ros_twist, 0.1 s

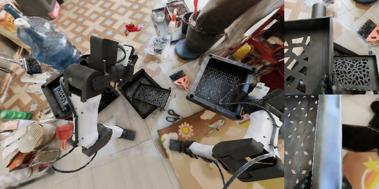R 380 -493 181, 66 -22 -72, -32 -95 0, 30. L 331 156 409, 66 -16 -74, -20 -98 4, 6. Camera 89 16 777, 31 15 -94, 19 -98 -10

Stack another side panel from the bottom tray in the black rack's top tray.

right_twist: {linear: {x: 0.000, y: 0.000, z: 0.000}, angular: {x: 0.00, y: 0.00, z: 0.00}}
right_gripper: {position: 0.000}
left_twist: {linear: {x: 0.037, y: 0.107, z: 0.000}, angular: {x: 0.00, y: 0.00, z: 0.46}}
left_gripper: {position: 0.000}
